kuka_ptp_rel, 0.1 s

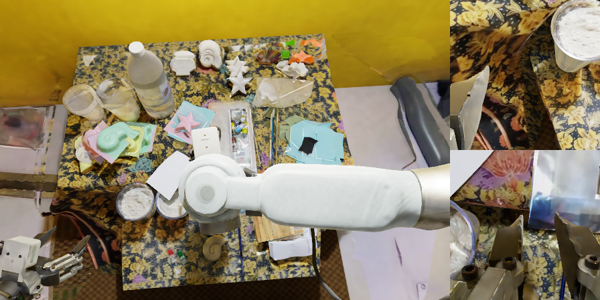R joints 25 74 -67 96 151 -12 77, 485 55 182, 32 3 -95, 10 -99 0, 20. L joints -40 26 88 -133 -78 34 -7, 370 350 236, 65 -18 -74, -26 -96 0, 74. Camera 294 35 858, 36 -2 -93, -7 -100 0

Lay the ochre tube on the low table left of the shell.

R: PTP_REL {A1 0.26, A2 -0.64, A3 0.24, A4 -3.57, A5 0.01, A6 -2.52, A7 -1.51}
R: GRIP(19.0)
L: GRIP(73.9)
